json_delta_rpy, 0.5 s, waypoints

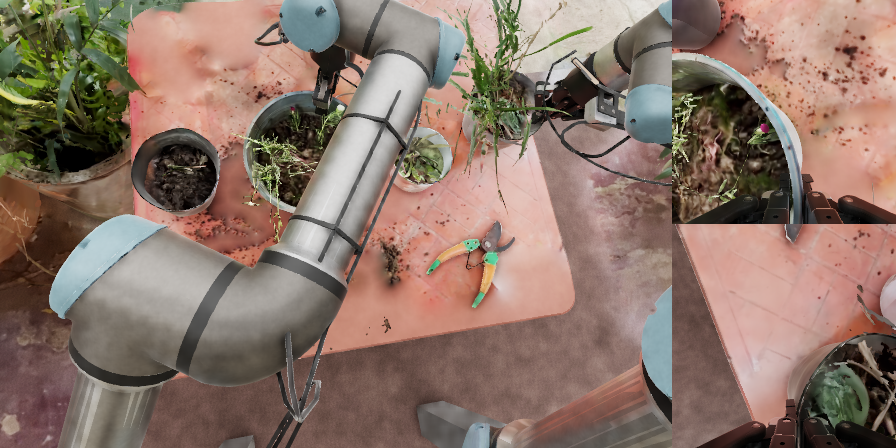R 634 -419 107, 6 17 -98, 35 92 18, 4. L 702 -13 112, -26 12 -96, 88 -39 -28, 11. Camera 285 94 893, 24 -12 -96, -16 -98 8

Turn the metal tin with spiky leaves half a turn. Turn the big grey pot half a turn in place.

{"right": {"position": {"x": 21.0, "y": -5.3, "z": -1.7}, "rotation": {"roll": 0.4, "pitch": 0.3, "yaw": 19.8}, "grip": 0.00}, "left": {"position": {"x": 7.0, "y": 32.2, "z": -2.2}, "rotation": {"roll": 0.3, "pitch": 0.6, "yaw": 20.1}, "grip": 0.01}}
